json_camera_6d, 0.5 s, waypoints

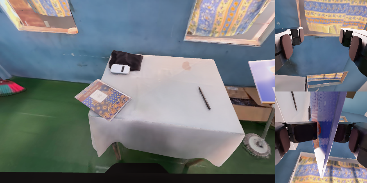R 542 -51 485, -87 -36 33, -7 -57 -82, 0. L -831 -204 686, 26 -84 48, -4 -51 -86, 102. Base. Head 0 50. Camera 503, 0 -65 -76
{"right": {"position": [0.542, -0.051, 0.485], "rotation": [-0.482, 0.739, -0.470, -0.071, -0.568, -0.820], "gripper": 0.000}, "left": {"position": [-0.831, -0.204, 0.686], "rotation": [-0.964, -0.205, 0.170, -0.044, -0.509, -0.860], "gripper": 0.102}, "base": [0.000, 0.000, 0.000], "head": [0.000, 0.868]}

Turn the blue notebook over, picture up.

{"right": {"position": [0.503, -0.144, 0.465], "rotation": [-0.467, 0.797, -0.384, -0.176, -0.510, -0.842], "gripper": 0.000}, "left": {"position": [-0.832, -0.204, 0.685], "rotation": [-0.964, -0.204, 0.169, -0.043, -0.509, -0.860], "gripper": 0.102}, "base": [0.000, 0.000, -0.001], "head": [0.000, 0.867]}
